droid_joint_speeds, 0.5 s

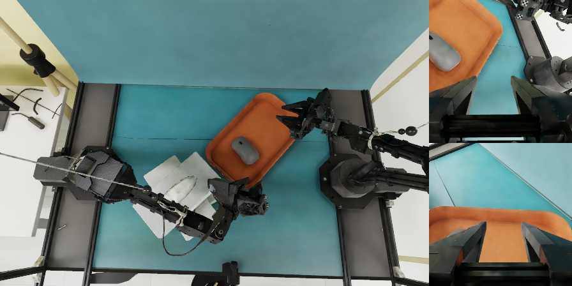R joints -51 -24 69 -49 -32 43, 201 -203 161, 43 84 -34, 86 -49 -13, 41. L joints -24 32 -16 -110 -74 43, -49 -94 206, 76 -52 -40, -26 -80 54, 40. Camera -214 18 1021, 33 1 -95, 3 -100 0

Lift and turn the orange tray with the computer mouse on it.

[-0.32, 0.33, -0.13, -0.32, -0.12, 0.26, 0.38, 0.04, 0.37, -0.52, -0.46, -0.41, -0.23, 0.39]
